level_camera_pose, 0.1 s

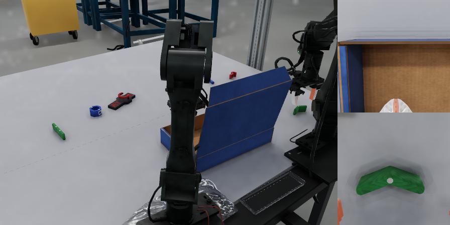R 517 566 1045, 1 100 0, 89 -1 45, 86. L 41 534 830, -13 97 22, 86 0 52, 0. Camera 625, 0 51 86, 100 0 0
R629642511501600500589499545086 L510633457487597522586500552000

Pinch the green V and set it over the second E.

R628645511501600500588499547087
